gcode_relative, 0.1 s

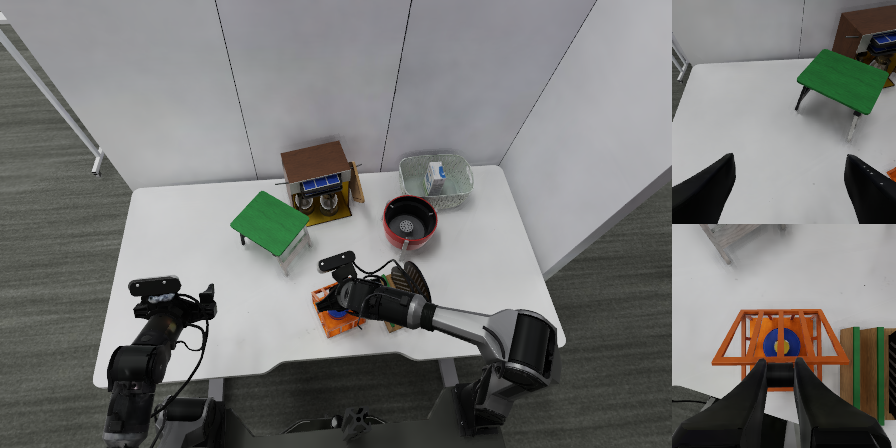R 228 -12 179, 42 14 -90, 34 -94 1, 18. L 210 294 286, 78 -5 -62, -6 -100 1, 79. Camera -97 25 1035, 51 -4 -86, -6 -100 0

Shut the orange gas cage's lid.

T1 G91 G1 X-8.0 Y-2.8 Z-8.6 A-0.2 B0.6 C-0.1 S11.9
T2 G91 G1 X0.0 Y0.0 Z0.0 A0.0 B0.0 C0.0 S80.2
